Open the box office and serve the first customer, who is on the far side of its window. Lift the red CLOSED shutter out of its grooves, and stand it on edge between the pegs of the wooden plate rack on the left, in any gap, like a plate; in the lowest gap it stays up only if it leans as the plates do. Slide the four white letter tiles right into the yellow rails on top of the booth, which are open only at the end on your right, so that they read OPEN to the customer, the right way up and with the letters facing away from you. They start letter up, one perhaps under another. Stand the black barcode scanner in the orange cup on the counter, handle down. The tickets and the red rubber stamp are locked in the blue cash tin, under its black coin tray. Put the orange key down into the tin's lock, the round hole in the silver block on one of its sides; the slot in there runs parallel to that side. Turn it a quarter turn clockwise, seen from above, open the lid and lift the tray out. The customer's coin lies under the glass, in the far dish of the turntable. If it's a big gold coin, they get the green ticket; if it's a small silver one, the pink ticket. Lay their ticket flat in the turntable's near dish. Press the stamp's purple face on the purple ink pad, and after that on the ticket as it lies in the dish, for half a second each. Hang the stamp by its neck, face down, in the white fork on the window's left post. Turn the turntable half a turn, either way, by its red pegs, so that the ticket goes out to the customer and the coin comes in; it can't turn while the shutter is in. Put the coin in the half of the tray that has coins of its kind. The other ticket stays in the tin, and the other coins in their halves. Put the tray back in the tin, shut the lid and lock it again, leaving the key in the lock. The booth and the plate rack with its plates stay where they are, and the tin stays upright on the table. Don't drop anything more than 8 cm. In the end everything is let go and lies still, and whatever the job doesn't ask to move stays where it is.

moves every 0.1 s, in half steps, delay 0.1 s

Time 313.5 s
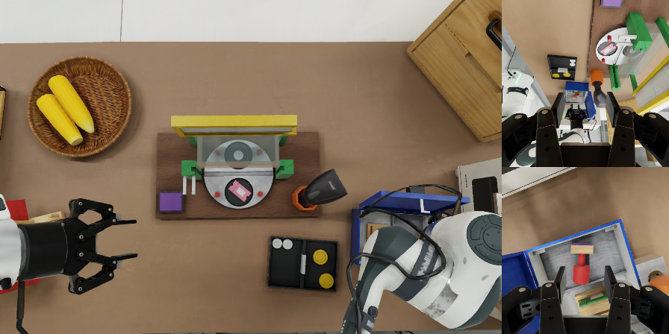C582 R603699233521597488462497408045e535623134 L451642239560580504493500600053e424583117

R511512497503506499500
R512512495503506499500
R510510494
R506506497
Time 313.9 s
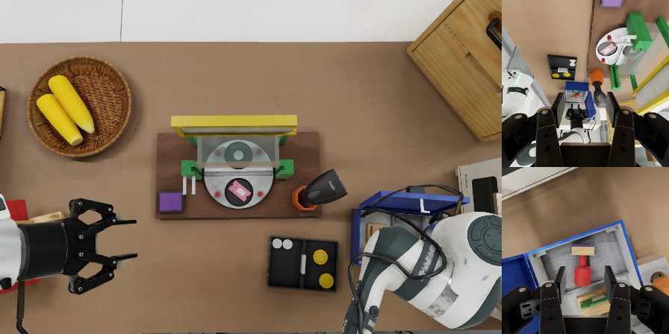C582 R604700233521597489460498408045e535622134 L451642239560580504493500600053e424583117

R501504498
hold
hold
hold
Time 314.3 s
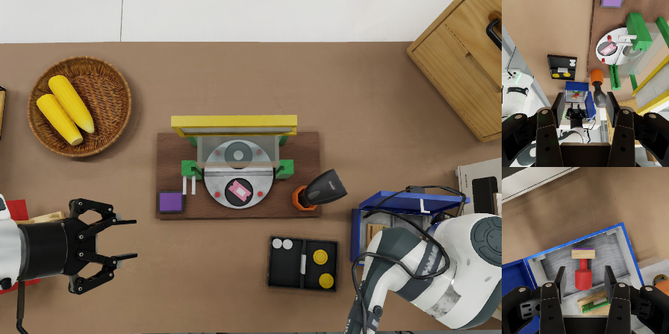C582 R605700233521597489459498409045e535622134 L451642239560580504493500600053e424583117

hold
hold
hold
hold
